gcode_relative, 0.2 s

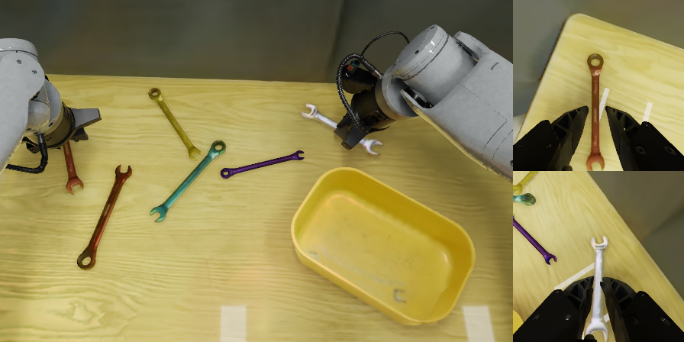R 583 -132 15, 24 35 -90, 83 -56 0, 15. L 557 334 13, 25 7 -97, 30 -96 0, 27. Camera 105 19 805, 45 0 -89, -1 -100 0

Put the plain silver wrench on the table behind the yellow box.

T1 G91 G1 X0.1 Y-0.2 Z0.0 A0.0 B0.0 C0.0 S0.0
T2 G91 G1 X0.3 Y0.1 Z0.3 A0.0 B0.0 C0.0 S27.1
